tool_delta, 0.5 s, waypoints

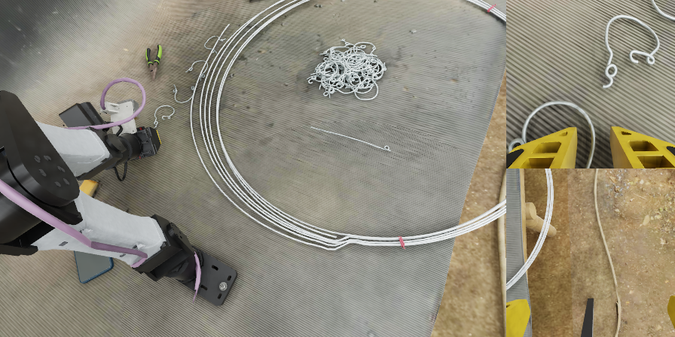R 414 262 25, 23 89 40, 87 0 -50, 94. L -403 544 390, -8 75 66, 99 1 11, 22. Camera 568, -21 87 44, 97 24 0

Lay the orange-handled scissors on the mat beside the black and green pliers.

R500500500500500500500 L540493437499498498501
